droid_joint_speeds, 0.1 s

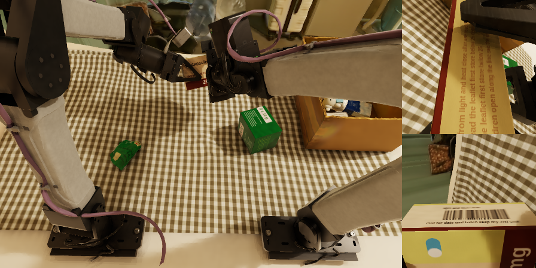R joints 33 88 50 0 10 100, 374 -20 157, 75 28 -61, -58 -17 -79, 89. L joints -8 112 77 -42 64 34, 361 24 147, -4 -90 -42, -75 -26 61, 28. Camera -70 -3 548, 53 2 -85, 2 -100 -1

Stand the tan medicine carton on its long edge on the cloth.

[0.03, -0.37, -0.04, -0.48, 0.01, -0.05, 0.00, 0.00, 0.00, 0.00, 0.00, -0.01, 0.00, 0.73]
